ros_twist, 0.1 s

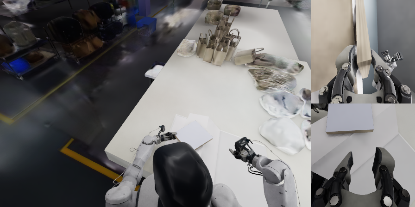R 255 -440 366, 74 30 -60, 40 -92 4, 40. L 498 -137 152, 18 -97 13, 5 14 99, 24. Camera -87 78 1230, 66 -4 -75, -7 -100 0

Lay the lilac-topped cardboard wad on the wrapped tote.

right_twist: {linear: {x: 0.000, y: 0.000, z: 0.000}, angular: {x: 0.00, y: 0.00, z: 0.00}}
right_gripper: {position: 0.040}
left_twist: {linear: {x: 0.002, y: 0.002, z: 0.003}, angular: {x: 0.00, y: 0.00, z: 0.00}}
left_gripper: {position: 0.000}
